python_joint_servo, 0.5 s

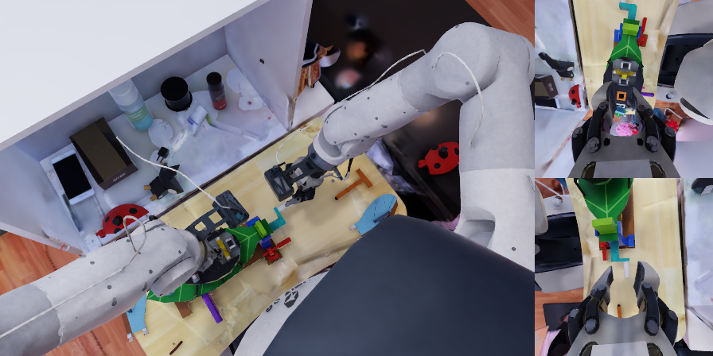R joints 16 -56 -77 -99 -18 -20 -16, 330 -148 137, -2 64 -77, 99 -10 -11, 37. L joints -21 -67 48 -117 -1 -1 -25, 306 52 236, 4 -31 -95, -99 -11 -1, 25. Camera 131 39 1150, 25 -17 -95, -57 -82 0
right.servo_j([0.283, -0.985, -1.350, -1.733, -0.317, -0.351, -0.279])
right.gripper.move(0.037)
left.servo_j([-0.368, -1.174, 0.845, -2.043, -0.017, -0.012, -0.442])
left.gripper.move(0.025)

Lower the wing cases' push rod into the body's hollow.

right.servo_j([0.390, -0.971, -1.467, -1.815, -0.372, -0.314, -0.183])
right.gripper.move(0.038)
left.servo_j([-0.370, -1.172, 0.844, -2.043, -0.015, -0.014, -0.441])
left.gripper.move(0.026)
